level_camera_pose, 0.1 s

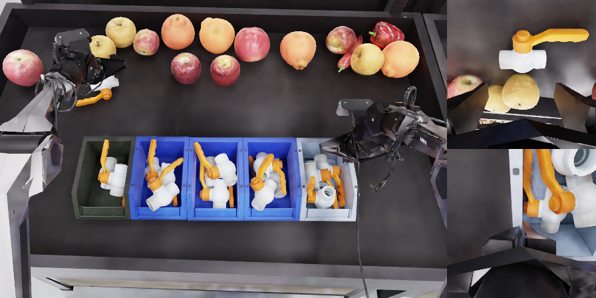R 283 771 397, 0 99 16, -100 0 0, 3. L -311 764 634, -11 81 58, -97 4 -24, 85. Camera 845, 1 88 48, 100 -1 0
R571693349500599516400500500003 L422691409489581558403504476085

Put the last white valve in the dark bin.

R571693349500599515400501499000 L422703410489582556403504476086
